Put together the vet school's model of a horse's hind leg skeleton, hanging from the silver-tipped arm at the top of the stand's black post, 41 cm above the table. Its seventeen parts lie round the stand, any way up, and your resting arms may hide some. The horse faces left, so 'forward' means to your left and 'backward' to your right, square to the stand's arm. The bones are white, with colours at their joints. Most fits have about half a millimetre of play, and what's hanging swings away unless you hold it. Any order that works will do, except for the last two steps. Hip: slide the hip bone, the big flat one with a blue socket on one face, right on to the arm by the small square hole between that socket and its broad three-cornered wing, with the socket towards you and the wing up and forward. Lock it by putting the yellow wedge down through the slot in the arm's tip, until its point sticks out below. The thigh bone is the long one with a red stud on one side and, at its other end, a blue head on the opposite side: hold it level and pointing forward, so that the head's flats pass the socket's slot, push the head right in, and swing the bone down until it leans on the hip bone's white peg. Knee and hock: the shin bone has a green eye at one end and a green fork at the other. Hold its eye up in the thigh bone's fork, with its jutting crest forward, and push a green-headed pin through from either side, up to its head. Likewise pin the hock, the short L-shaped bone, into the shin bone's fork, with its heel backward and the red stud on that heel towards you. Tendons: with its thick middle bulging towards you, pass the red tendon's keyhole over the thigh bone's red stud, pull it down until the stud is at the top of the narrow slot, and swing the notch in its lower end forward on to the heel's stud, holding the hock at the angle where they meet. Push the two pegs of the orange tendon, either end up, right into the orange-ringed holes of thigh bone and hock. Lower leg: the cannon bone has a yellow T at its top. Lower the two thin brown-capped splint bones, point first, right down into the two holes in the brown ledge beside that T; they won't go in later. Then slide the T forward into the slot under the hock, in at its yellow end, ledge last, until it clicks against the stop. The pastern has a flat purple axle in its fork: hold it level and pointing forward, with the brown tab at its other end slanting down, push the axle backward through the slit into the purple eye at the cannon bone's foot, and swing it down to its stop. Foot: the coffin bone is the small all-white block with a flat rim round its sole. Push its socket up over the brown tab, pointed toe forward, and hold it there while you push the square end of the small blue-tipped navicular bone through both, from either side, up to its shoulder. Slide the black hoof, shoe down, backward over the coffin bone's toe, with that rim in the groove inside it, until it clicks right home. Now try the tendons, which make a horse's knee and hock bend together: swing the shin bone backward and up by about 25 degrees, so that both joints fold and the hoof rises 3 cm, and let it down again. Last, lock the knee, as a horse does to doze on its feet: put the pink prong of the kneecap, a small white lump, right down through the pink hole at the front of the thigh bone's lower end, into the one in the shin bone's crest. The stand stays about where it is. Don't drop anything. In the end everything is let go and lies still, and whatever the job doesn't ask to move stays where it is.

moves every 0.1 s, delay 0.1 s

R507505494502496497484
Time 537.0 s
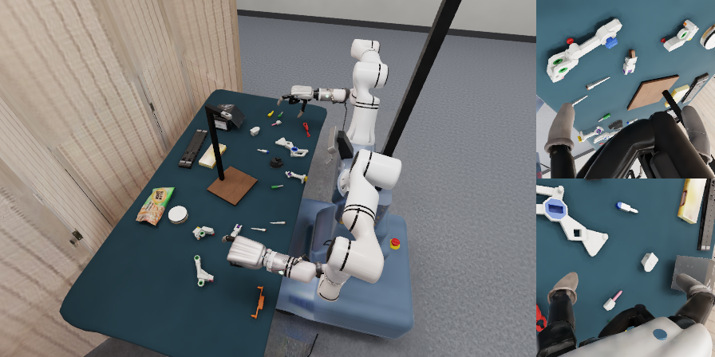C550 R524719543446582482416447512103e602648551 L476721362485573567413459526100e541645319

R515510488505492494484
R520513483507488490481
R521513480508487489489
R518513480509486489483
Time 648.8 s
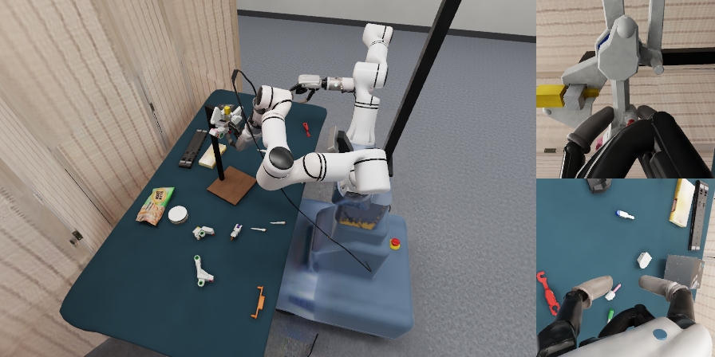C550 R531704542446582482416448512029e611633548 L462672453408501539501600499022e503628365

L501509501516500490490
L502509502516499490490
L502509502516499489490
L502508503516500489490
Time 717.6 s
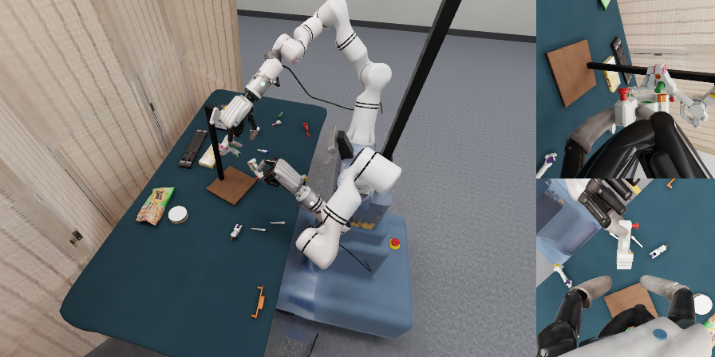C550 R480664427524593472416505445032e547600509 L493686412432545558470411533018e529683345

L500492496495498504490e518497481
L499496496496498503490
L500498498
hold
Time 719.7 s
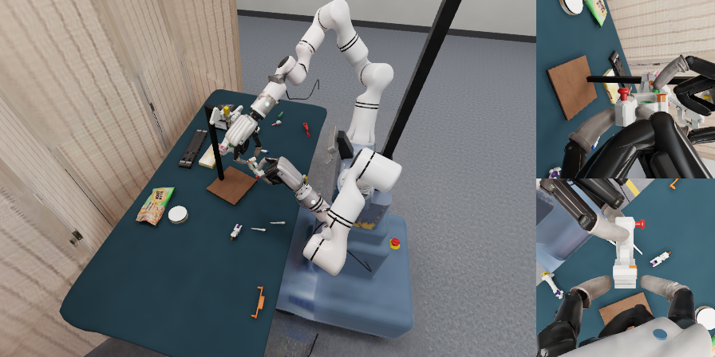C550 R483679422524592470417504445032e547597500 L493683410428544553474411538018e533682340

R503509498
R502510500e493510507
R502507499
R502504499500499499464
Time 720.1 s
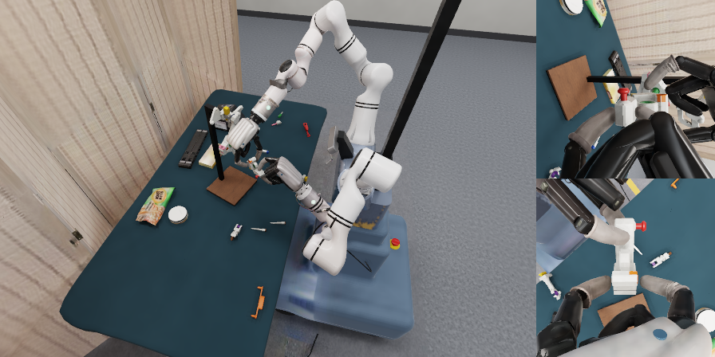C550 R484681421524593471417503444032e545599501 L493683410428544553474411538018e533682340

R501502500500499499464
R501501499499500499482
R501500499499500500482
R501501499500500500482
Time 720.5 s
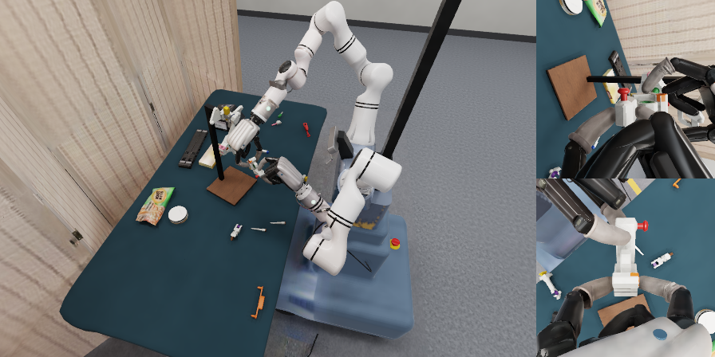C550 R484682421524593471418504443024e544600501 L493683410428544553474411538018e533682340

R501501499
R501501499
R501500500
R501500500
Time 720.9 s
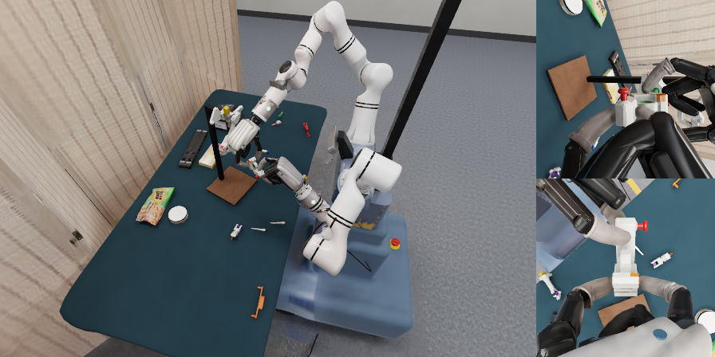C550 R484682421524593471418504444024e544600501 L493683410428544553474411538018e533682340

L500500500500500500517
L500500500500500500517
L500500500500500500512
hold
hold
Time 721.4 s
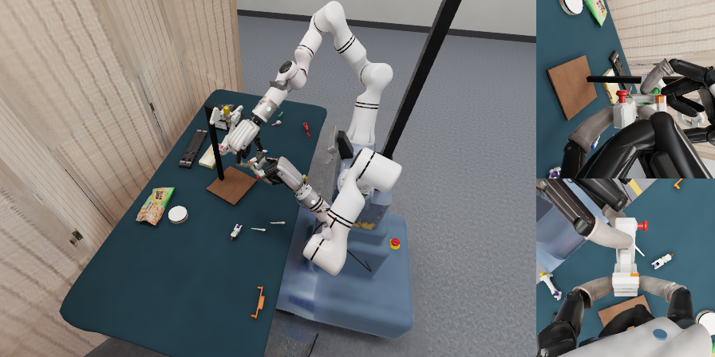C550 R485682421525593471418504443024e544600501 L493683410428544553474411538022e533682340

hold
L504498497
L508495494
L512492491
L512492490e519496483
L511493491e521497483
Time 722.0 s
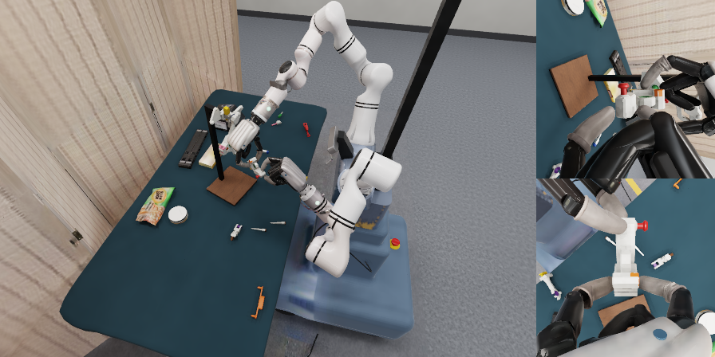C550 R485682421524593471418504443024e544600501 L496681408428544553474411538022e535681338

L506496494
L505496496
L505496496
L505496496
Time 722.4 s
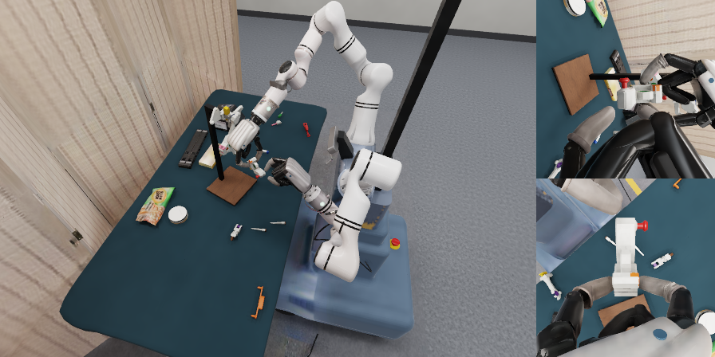C550 R485682421524593471418504443024e544600501 L499679406428544553474411538022e540680333

L505496496e512498492
L505496496e513497492
L505496495
L504497496
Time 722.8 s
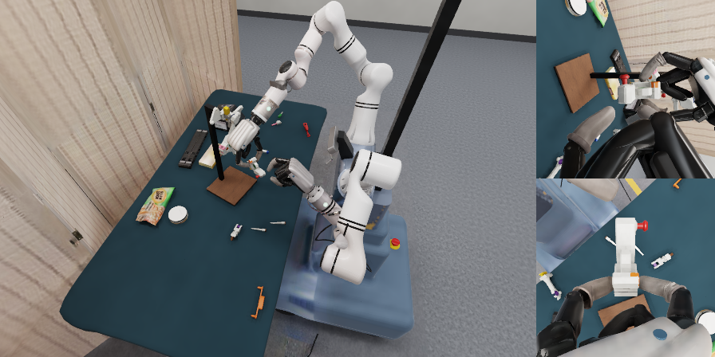C550 R485682421524593471418504443024e544600501 L501678404428544553474411538022e543679331

L502498498
hold
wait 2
R509511504501495498490 L493502488502500494500
R518522509503491496490 L486506477503500488500
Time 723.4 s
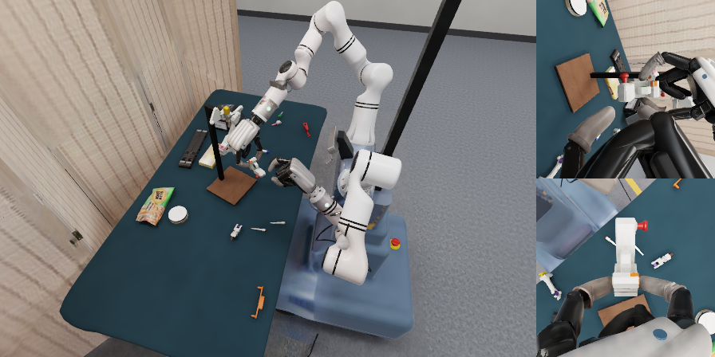C550 R485683421525593472419504442024e544600501 L501677403429545554473411538022e543677330

R528529512503487494490 L477511468503500484500
R533528512503483494490e502493481 L472515467503500483500
R534529515501481498490e494511513 L470519466502499482500e495455483
R533530516498481502490 L471521468502500482500e498454485
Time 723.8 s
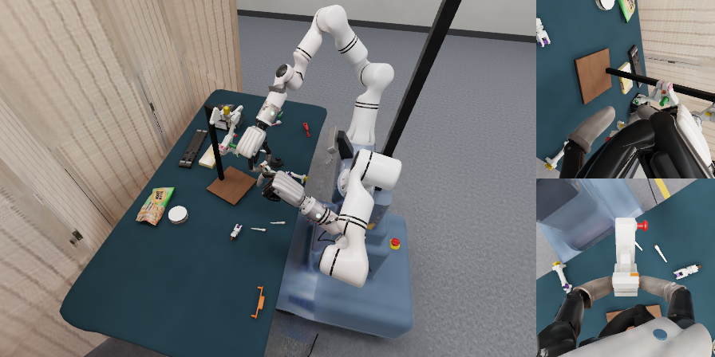C550 R495693427534592482432511427024e545599499 L492683392441556558453418532022e540664324

R519532516495491504490 L474523467502500482500
R508525512496497505490 L485513480500499490500
R504528516495500503490e499557551 L487515481499500490500
R502521511497500505490e500528522 L492511489502501492500
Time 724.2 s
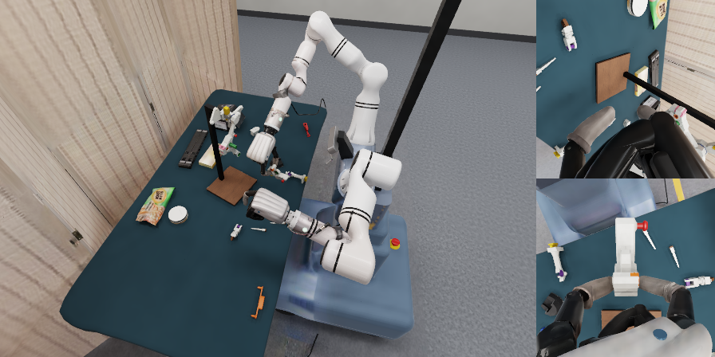C550 R501705433528595485444503417024e541616518 L484690381455565561436429529022e538650321

R501529513500502506490e493494485 L492515479500500490500
R494520510503500511490e490474469 L497511488501501492500
R489536521504502514490e482476460 L494517478499499489500
R486548529506503517490e476480454 L498522474503501484500
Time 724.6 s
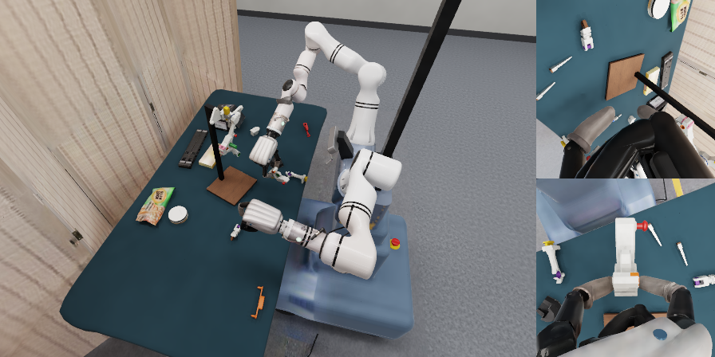C550 R502713437525595484442502419024e543631528 L482696375465569563427437528022e537642321

R486557534507504517490e469483447 L500527462502500482500
R492554532507505512490e459469433 L504522466501500484500
R496548527506506507490e445452421 L506519469500500486500
R499541524506506504490e431436413 L504510483500501493500
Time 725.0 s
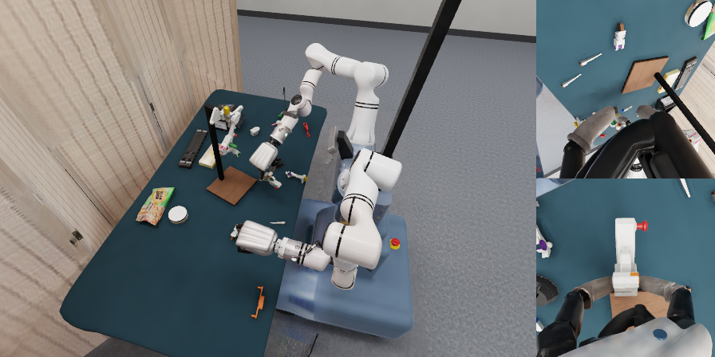C550 R497734451504600495439499421024e551655536 L483705363482571568414455525022e537633321

R500535521505505503490e417423409 L501504493
R501528509502503502490e406415408
R502524501e396409407
R502515496e387399408
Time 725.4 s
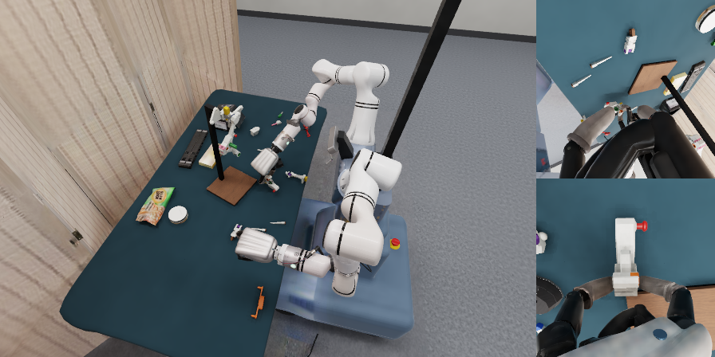C550 R497747458499600503435502424024e561670537 L483706360485572567413458526022e537631321

R500510497e382393411
R500504498e379388413
R501500498e378385414
Re378383415
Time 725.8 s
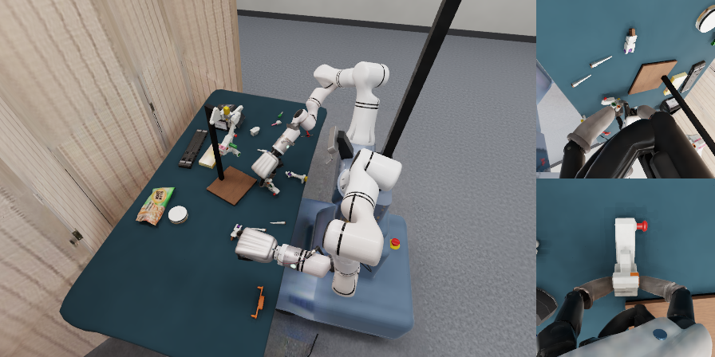C550 R497752458500600502434501424024e563675535 L483706360485572567413458526022e537631321

Re377383415
Re377383415
Re377383415
R500504499
R500507499
R501508499
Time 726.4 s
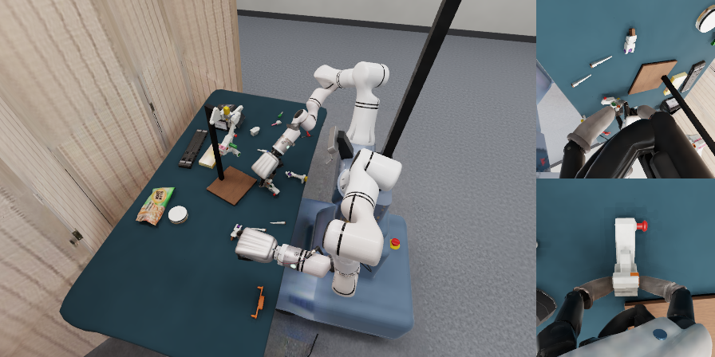C550 R497752457499600502435501424024e564676535 L483706360485572567413458526023e537631321

R501507499
R500505499
R500504499
R500503499e506508497
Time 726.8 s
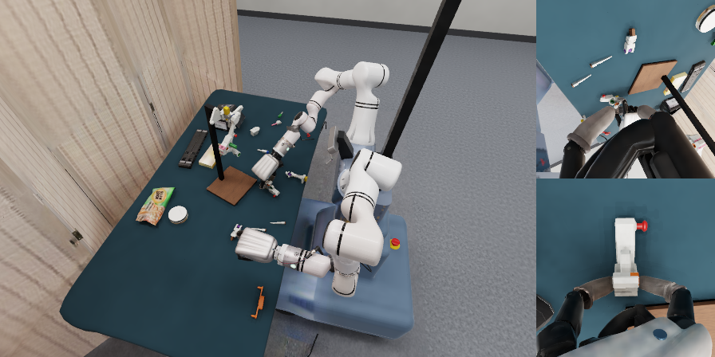C550 R497755457500600501434501424024e565678534 L483706360485572567413458526023e537631321

R500504499e508509497
R502504498498501498490
R502503499
R501502500
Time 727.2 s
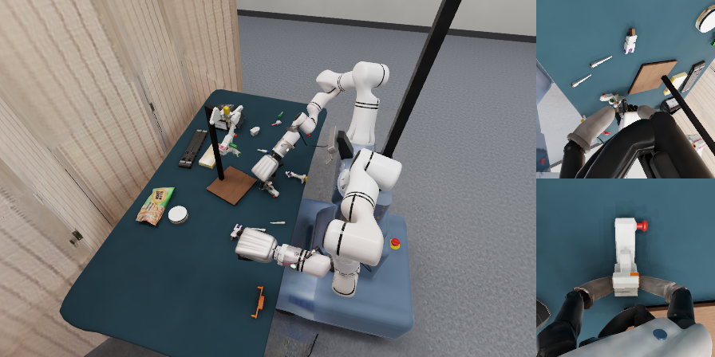C550 R497756457499600501435500424024e567680533 L483706360485572567413458526023e537631321

R501502500
R501502500
R501502500
R501502501
R501502501
R501502501
R501501501
hold
R501501501500500500519
R501501501500500500519
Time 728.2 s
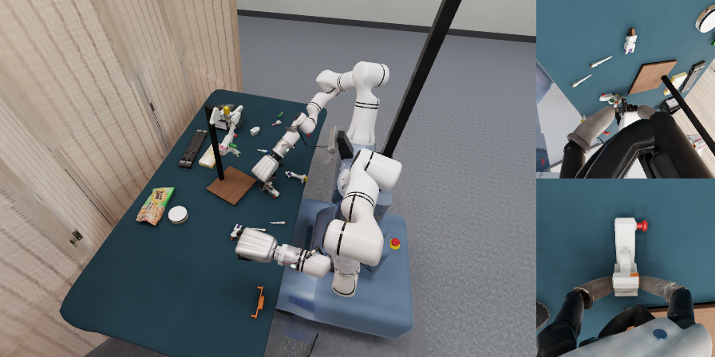C550 R497756457499600501435500424024e566680533 L483706360485572568413458526023e537631321

R501501501500500500515
R498498499499500500505
R498497498
R498498499
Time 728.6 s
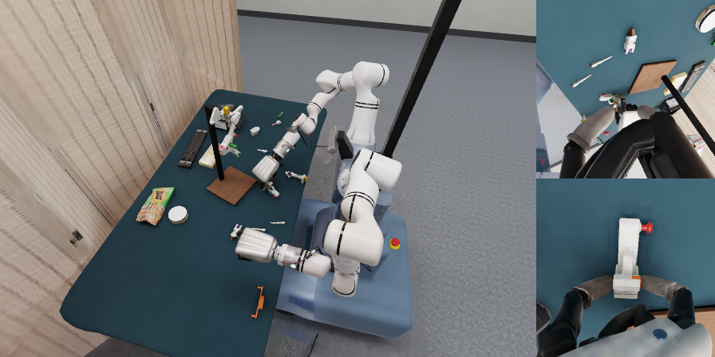C550 R498757457500600501435501424028e566680533 L483706360485572568413458526023e537631321

R499492499
R500487499
R499476499
R499469500e499489508
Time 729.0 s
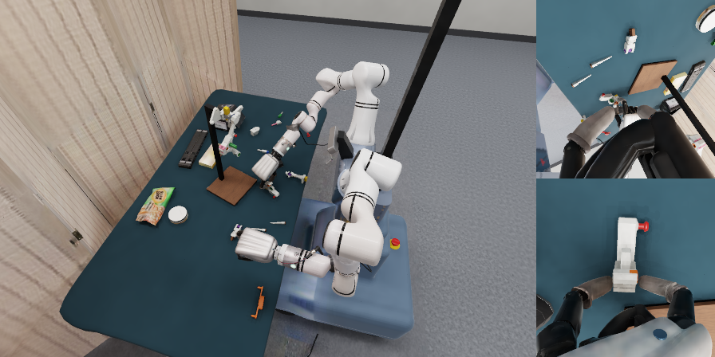C550 R498753457500600501435501424029e566678534 L483706360485572568413458526023e537631321

R499479501e501495505
R502495500
R501502502
hold
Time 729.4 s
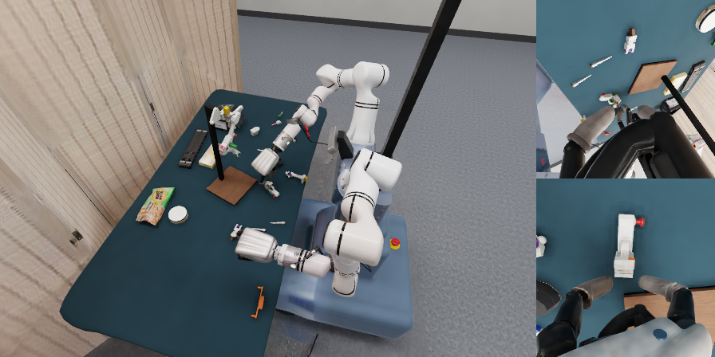C550 R497746457499600501435500424029e566675536 L483706360485572568413458526023e537631321

hold
R504488511497500499500
R507475521493499498500
R508463533490500497500
R510458538488501497500
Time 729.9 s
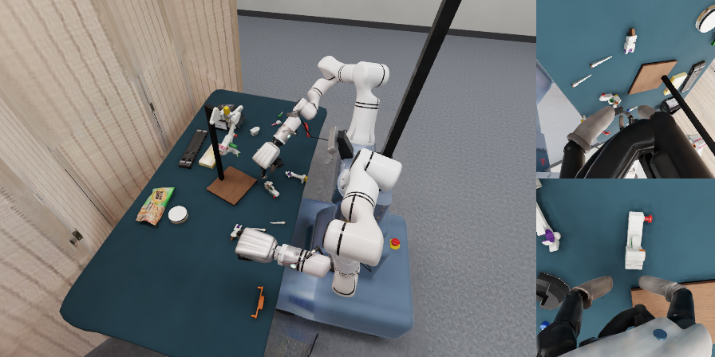C550 R499740462502600494436497424029e568666542 L483706360485572568413458526023e537631321

R509456542487503498500
R508457543487505499500
R506460545486508501500
R506462546486510502500
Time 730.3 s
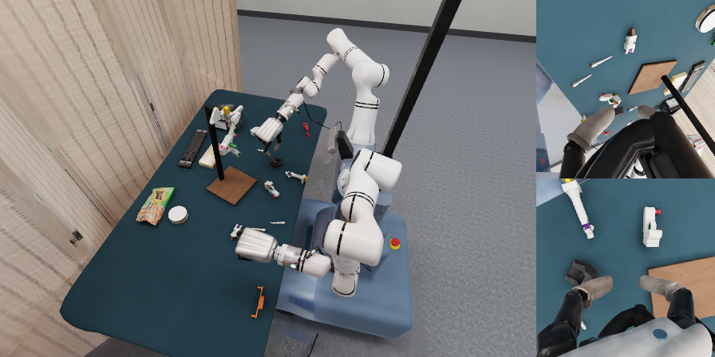C550 R503722478504597475431484429029e575643550 L483706360485572568413458526023e537631321

R507469546487513502500
R506474544488515504500
R507481543490517505500
R507485543492518505500e535498499
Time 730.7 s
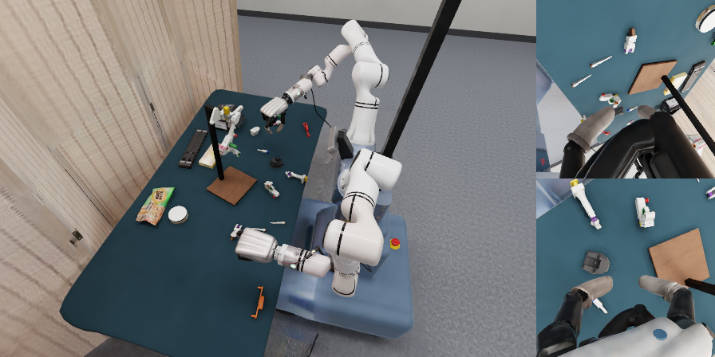C550 R505711496493590458420470448029e590637552 L483706360485572568413458526023e537631321

R510490541493519505500e535500497
R513492540494519505500
R517496539496519506500
R518497539498519506500
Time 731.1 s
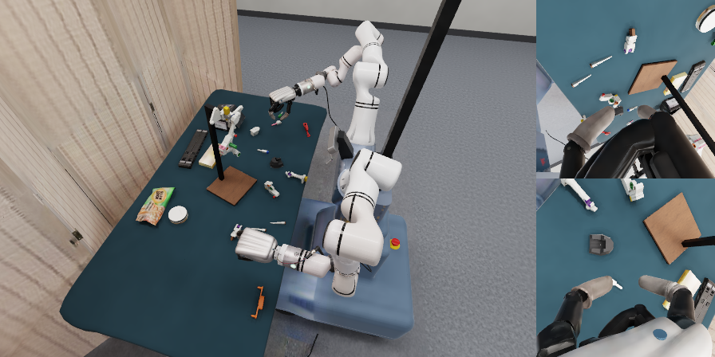C550 R510707513475586455413460472029e605638550 L483706360485572568413458526023e537631321

R523498538499520506500
R525497538501520506500
R529497537502519506500
R532496537504519506500
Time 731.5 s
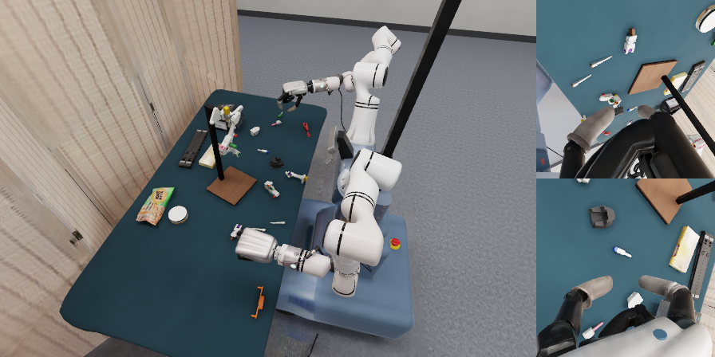C550 R520706529457584466412453495029e621640544 L483706360485572568413458526023e537631321

R528495529504515504500
R521495521503512503500
R513495513502507502500
R509497508501505502500e505498496
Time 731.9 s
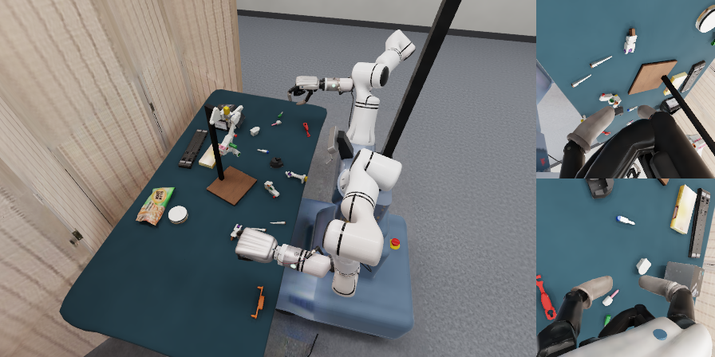C550 R530705540448583480415448509029e632641537 L483706360485572568413458526023e537631321

R504498504
R502499501
hold
hold
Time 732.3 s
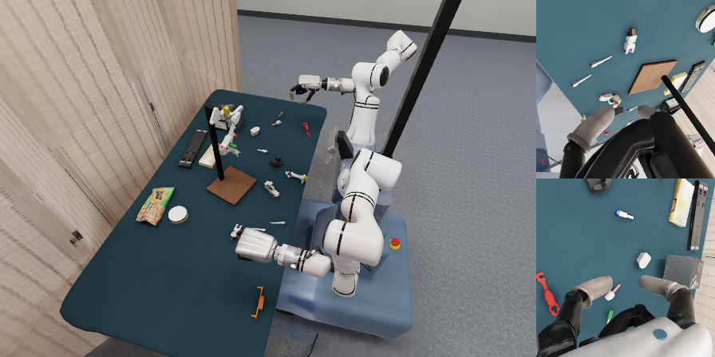C550 R531705541446582482416447511029e633640537 L483706360485572568413458526023e537631321

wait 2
L504499509498505501500
L509499517496510503500
L512498526495514504505
L514499529494516505505
L514498532494518505500
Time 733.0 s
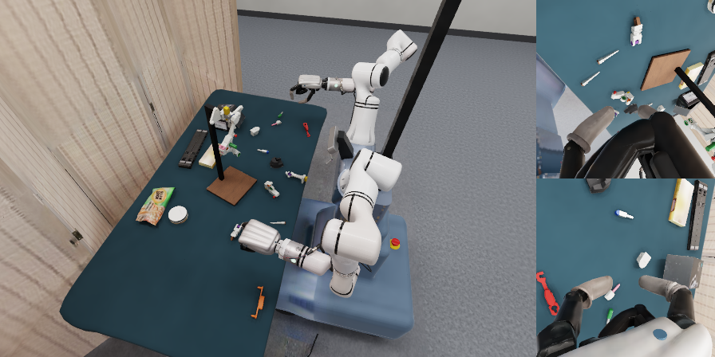C550 R531704541446582482416447511029e633640536 L487706367492576565420456541024e536631322

L514498532494518505500
L513497531494518505500
L513497531494518505500
L512497532494518505505
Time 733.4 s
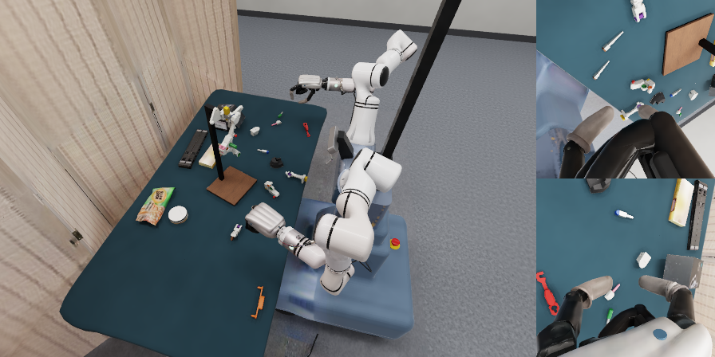C550 R531704541446582482416447511029e633640536 L493705380501581559436456563024e532630324

L512498533494517505505
L511499533494517505505
L510500533494518505500
L508501533493518506500
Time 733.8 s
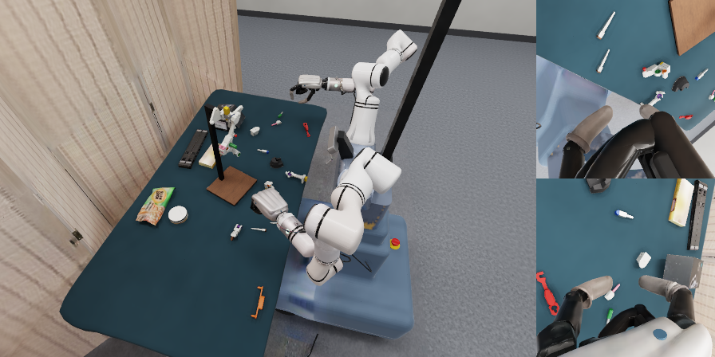C550 R531704541446582482416447511029e633640536 L498705393509586550457458580027e527627328

L507501534494518506500
L506503535494518505505
L505505535494518506505
L504507535494518506505
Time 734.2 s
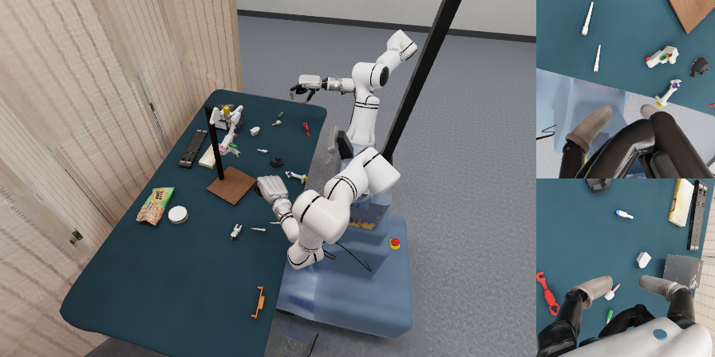C550 R531704541446582482416447511029e633640536 L500706404513591541478463590028e522625333

L503509535494518506500
L502512536493518506500
L502513536493518506500
L500516536494518506505
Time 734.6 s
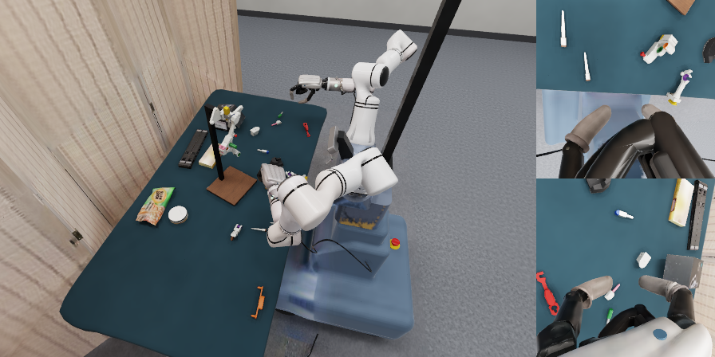C550 R531704541446582482416447511029e633640536 L501711419514595527507472596030e514624344

L499518536494518506505
L499521537494518506500
L498522538494519506500
L497526538494519506500
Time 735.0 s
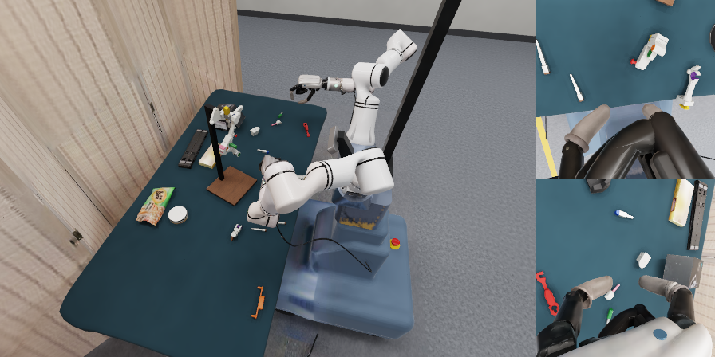C550 R531704541446582482416447511029e633640536 L501718433512598515532482593032e506628357

L497528538494518506500
L498531537493518506500
L497534537493519506500
L498531533495517505500
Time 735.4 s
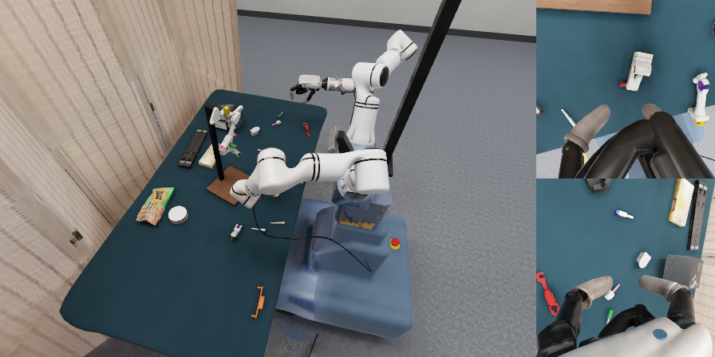C550 R531704541446582482416447511029e633640536 L498730448507600503555493584032e501636376

L500529529496515505500
L502525516498508503500
L503522506500503501500
L502519499
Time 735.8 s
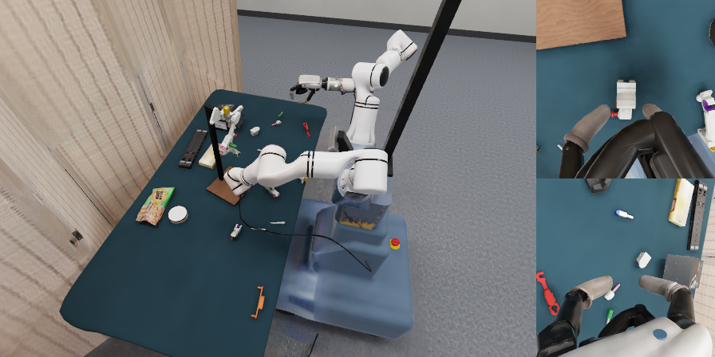C550 R531704541446582482416447511029e633640536 L498741457502600498567500574032e502648389

L501516500
L501511500
L501507500
L500504499
